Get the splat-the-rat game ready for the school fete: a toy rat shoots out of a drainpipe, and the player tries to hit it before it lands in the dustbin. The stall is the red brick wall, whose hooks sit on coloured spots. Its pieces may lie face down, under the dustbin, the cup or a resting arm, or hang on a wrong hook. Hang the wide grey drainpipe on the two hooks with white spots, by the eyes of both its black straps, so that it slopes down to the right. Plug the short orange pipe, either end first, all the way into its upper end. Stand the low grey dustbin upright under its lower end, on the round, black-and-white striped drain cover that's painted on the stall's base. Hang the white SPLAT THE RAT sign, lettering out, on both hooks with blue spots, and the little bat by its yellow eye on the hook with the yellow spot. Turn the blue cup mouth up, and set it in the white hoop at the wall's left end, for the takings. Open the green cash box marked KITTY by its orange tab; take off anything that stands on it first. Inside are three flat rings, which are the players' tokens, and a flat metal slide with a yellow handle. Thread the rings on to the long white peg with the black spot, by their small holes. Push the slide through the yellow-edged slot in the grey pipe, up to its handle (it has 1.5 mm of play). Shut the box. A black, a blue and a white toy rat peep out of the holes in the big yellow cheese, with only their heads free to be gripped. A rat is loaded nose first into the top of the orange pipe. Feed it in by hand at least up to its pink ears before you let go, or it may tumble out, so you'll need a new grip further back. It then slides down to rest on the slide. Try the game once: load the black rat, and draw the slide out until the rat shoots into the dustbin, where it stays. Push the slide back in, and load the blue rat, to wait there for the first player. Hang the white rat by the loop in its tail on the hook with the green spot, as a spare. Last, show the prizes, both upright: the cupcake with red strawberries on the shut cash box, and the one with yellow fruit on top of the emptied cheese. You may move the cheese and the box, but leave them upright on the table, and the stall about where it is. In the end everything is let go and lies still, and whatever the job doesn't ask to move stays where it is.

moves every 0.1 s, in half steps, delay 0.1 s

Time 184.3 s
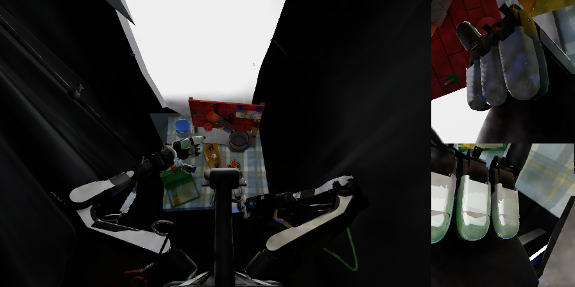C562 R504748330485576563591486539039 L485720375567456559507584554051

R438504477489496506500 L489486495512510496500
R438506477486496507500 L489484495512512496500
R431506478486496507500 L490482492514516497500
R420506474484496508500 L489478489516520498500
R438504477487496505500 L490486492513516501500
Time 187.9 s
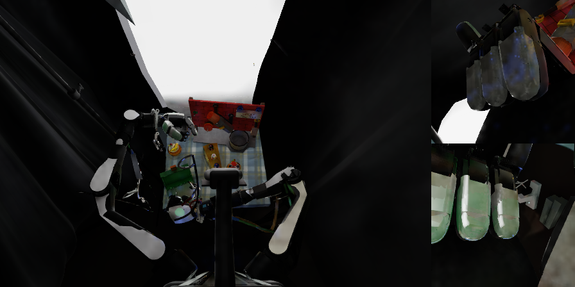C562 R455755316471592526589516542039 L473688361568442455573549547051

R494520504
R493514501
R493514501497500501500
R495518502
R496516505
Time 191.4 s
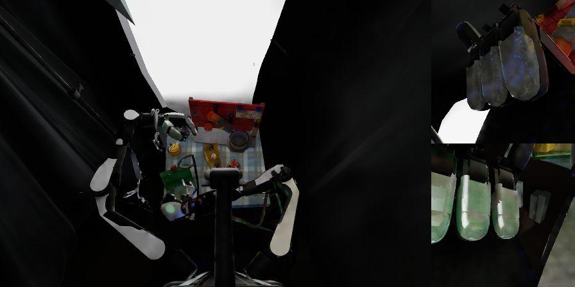C562 R453760318494597522593497536034 L473688361568442455573549547051

hold
hold
R497498501502500501509
R496496500502500501509
R491496501502500501513
R489496500500500500512
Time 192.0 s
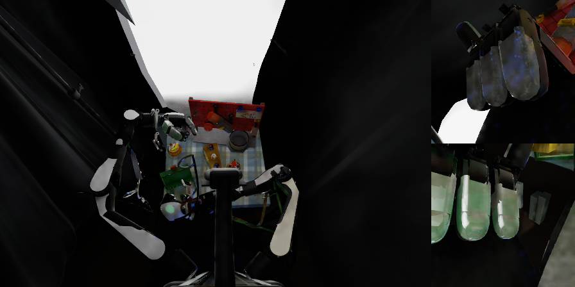C562 R453760318494597523593497536038 L473688361568442455573549547051

R488502497500500500509
R489510495500500500507
R493514497
R496518498
R499516502
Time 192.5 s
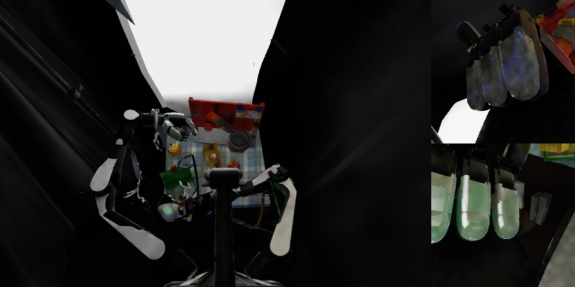C562 R450761318493597523593498537045 L473688361568442455573549547051

R501512503500500500484
R499512502500500500484
R500512500500500500480
R500510500500500500487
R500504500500500500472
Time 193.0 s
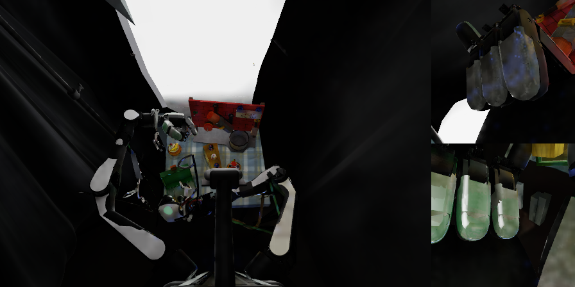C562 R450763318493597523593498537028 L473688361568442455573549547051

R501504503500502500477
R503504503500502500486
R503502503500500500486
R503502503501500498486
R504502502
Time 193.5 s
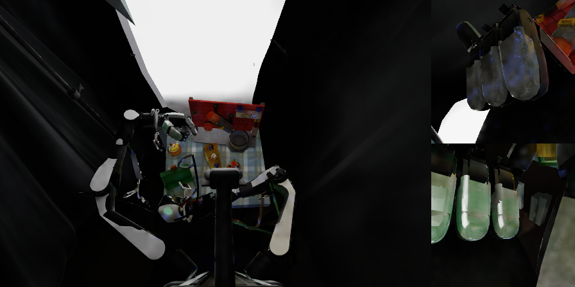C562 R450763317492597524593499538019 L473688361568442455573549547051

hold
hold
hold
R500490500
R500478500
R501458503
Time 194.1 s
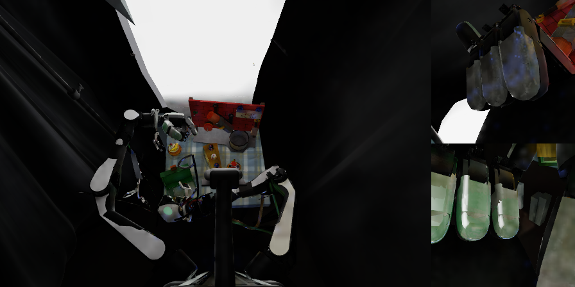C562 R450763317493597523593498537019 L473688361568442455573549547051

R500440504
R515424515503504493490
R531416524507508483490
R556418543510514476490
R573424554511516472490
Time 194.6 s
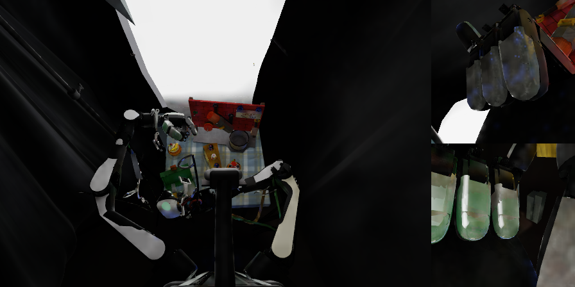C562 R455749320503597525594488533019 L473688361568442455573549547051

R574442556511516474490
R565454553509514478490
R557460550508514482490
R536474532505510489490
R536476534506508490490
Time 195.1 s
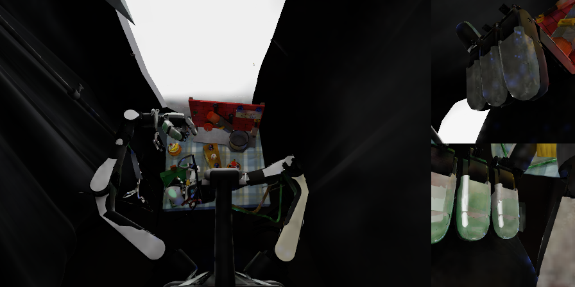C562 R470738332526592529592467521019 L473688361568442455573549547051

R543474542507510488490
R555470551507514483490
R536476539506510490490
R534478538505508489490
R540478545505510487490
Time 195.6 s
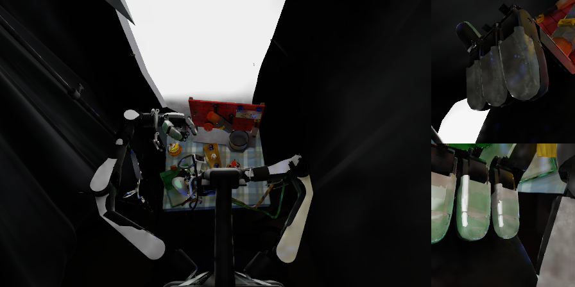C562 R479733340538587531589456513019 L473688361568442455573549547051

R551474555507514483490
R534480542506510490490
R535482540504508491490
R541480547503508486490
R550474557504512484490
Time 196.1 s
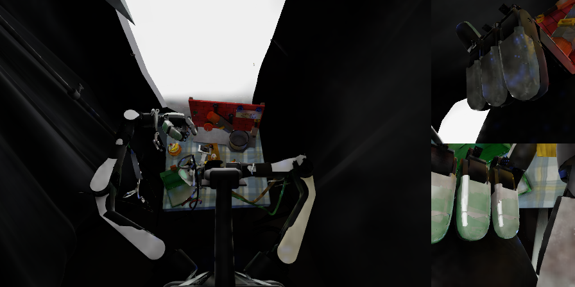C562 R489729349550580531584445505019 L473688361568442455573549547051

R534480544506512492490
R528484542506510492490
R527486546505506489490
R528486548502508490490
R522486541503508493490
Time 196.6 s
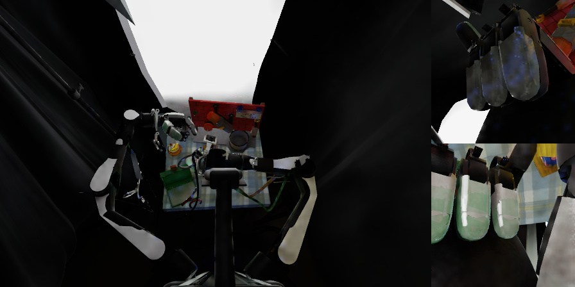C562 R498726360561573530577437497018 L473688361568442455573549547051

R514490529502506494490
R507492525
R503492523503502497490
R503494519
R502496516
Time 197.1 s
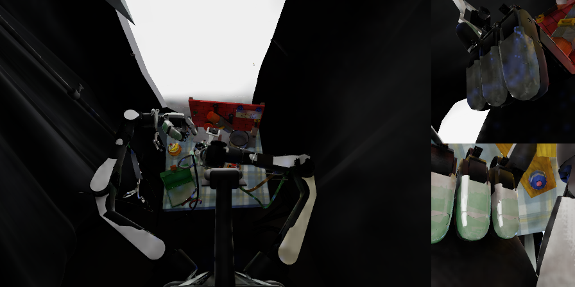C562 R502724367566570528574433493018 L473688361568442455573549547051

R500496515501502498490
R502496516
R501494518503502499490
R497494512
R496496505
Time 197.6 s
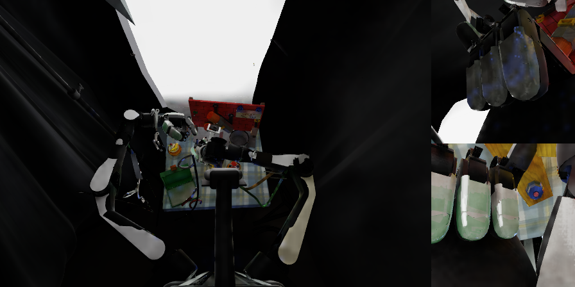C562 R503724370568568527572431491018 L473688361568442455573549547051

R495496502
R495496502
R495496502
R495496502
R497498501
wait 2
R500498504492500503490 L500500500500500500460
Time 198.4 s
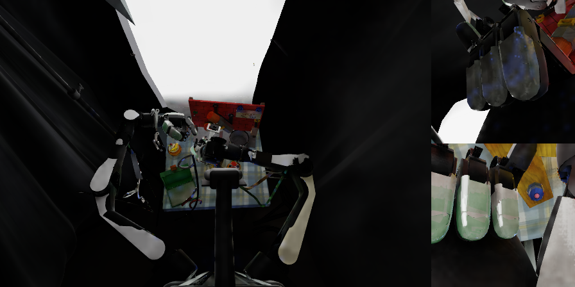C562 R503723371568568528572431491018 L473688361568442455573549547051

R499496508484500507490 L500500500500500500460
R502494512484502508490 L500500500500500500469
R503494514486502507490 L500500500500500500486
R504498512491502505490
R504500512
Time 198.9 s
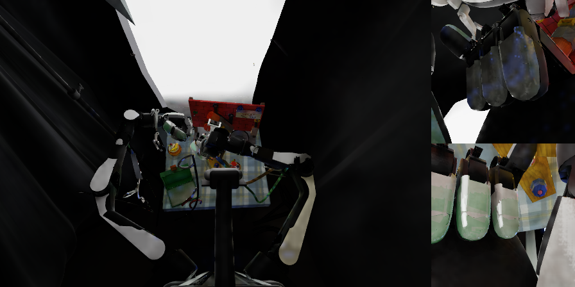C562 R502722373564574521576435498018 L473688361568442455573549547007

R501500507
hold
hold
hold
R500502500499498497490
R502504501
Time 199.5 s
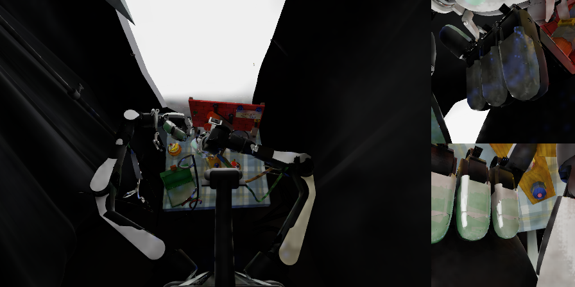C562 R502722374564574520576435498018 L473688361568442455573549547007

R502504501496500498490
R503506503
R503504508
R503502508
R502502510
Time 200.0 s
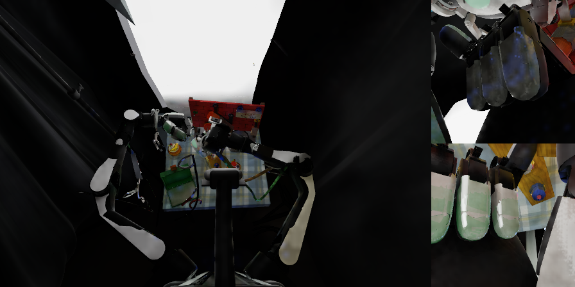C562 R503722375564574520576435499018 L473688361568442455573549547007

R502502512
R503502514
R503502514
R502502512
R502502512
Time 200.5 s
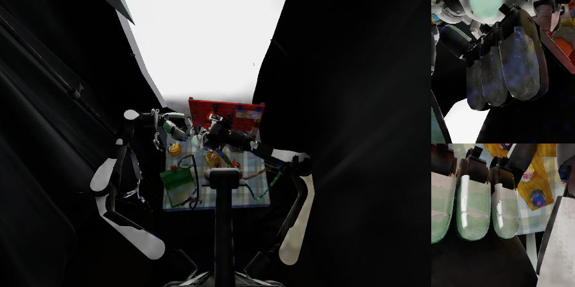C562 R503722378564574520576435499018 L473688361568442455573549547007

R501502513
R501502513
R503502514
R503502514
R504502512
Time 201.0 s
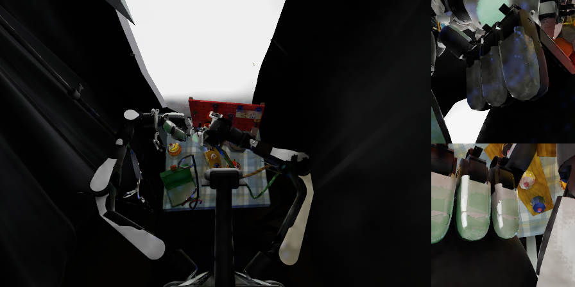C562 R503722381564574520576435500018 L473688361568442455573549547007

R504502512
R503502514
R503500514
R503502514
R503502514
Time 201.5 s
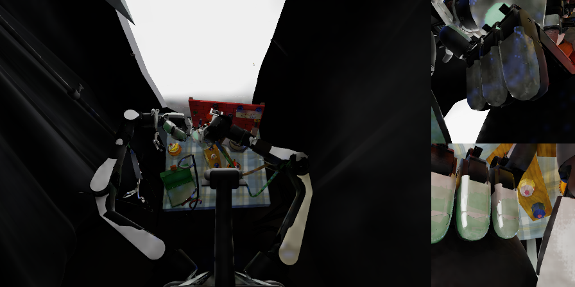C562 R504722385564574520576435500018 L473688361568442455573549547006

R504502512
R502502510
R502500510
R501500507
R501502503
